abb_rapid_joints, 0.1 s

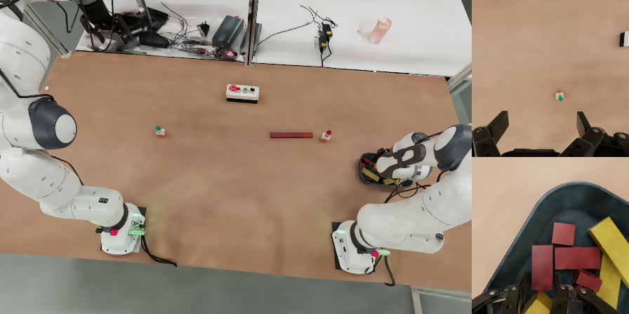R joints -15 12 -15 -159 -28 177 59, 362 -711 16, 7 -15 -99, -87 -50 1, 36. L joints -1 6 -1 -80 -3 86 1, 584 515 483, 0 -8 -100, -3 -100 8, 88. Camera -141 14 1178, 39 1 -92, 8 -100 2
T_ROB_R: MoveAbsJ [-15.2,11.6,-14.9,-158.6,-27.6,176.9,59.1], vmax, fine, tool0;
T_ROB_R: g_MoveTo 36.4;
T_ROB_L: MoveAbsJ [-1.1,6.3,-0.5,-80.1,-3.1,85.8,1.4], vmax, fine, tool0;
T_ROB_L: g_MoveTo 87.8;

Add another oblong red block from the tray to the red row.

T_ROB_R: MoveAbsJ [-15.3,10.7,-15.0,-159.2,-27.6,176.7,59.1], vmax, fine, tool0;
T_ROB_R: g_MoveTo 36.6;
